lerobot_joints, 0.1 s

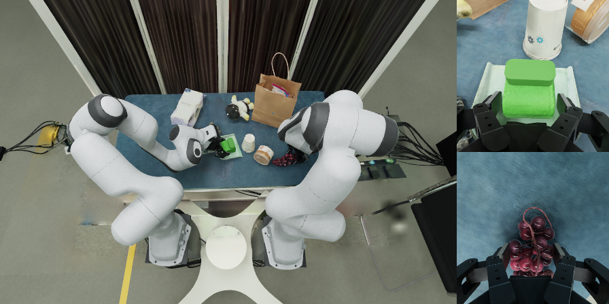R joints -22 12 9 -155 16 160 -10, 367 -324 25, -7 14 -99, -89 -45 0, 54. L joints -131 -53 126 -155 7 199 31, 411 17 27, 21 -64 -73, -94 -33 1, 73. Camera -196 -7 1159, 46 1 -89, 3 -100 1
{"right_j1.pos": -21.8, "right_j2.pos": 12.2, "right_j3.pos": 8.7, "right_j4.pos": -154.5, "right_j5.pos": 15.9, "right_j6.pos": 159.8, "right_j7.pos": -10.4, "right_grip.pos": 64, "left_j1.pos": -131.2, "left_j2.pos": -53.1, "left_j3.pos": 126.2, "left_j4.pos": -154.9, "left_j5.pos": 6.9, "left_j6.pos": 198.9, "left_j7.pos": 30.6, "left_grip.pos": 86}

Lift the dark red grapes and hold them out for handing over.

{"right_j1.pos": -21.8, "right_j2.pos": 13.4, "right_j3.pos": 8.6, "right_j4.pos": -154.0, "right_j5.pos": 15.9, "right_j6.pos": 160.4, "right_j7.pos": -10.5, "right_grip.pos": 16, "left_j1.pos": -131.4, "left_j2.pos": -53.4, "left_j3.pos": 126.3, "left_j4.pos": -154.7, "left_j5.pos": 6.5, "left_j6.pos": 199.3, "left_j7.pos": 30.8, "left_grip.pos": 93}
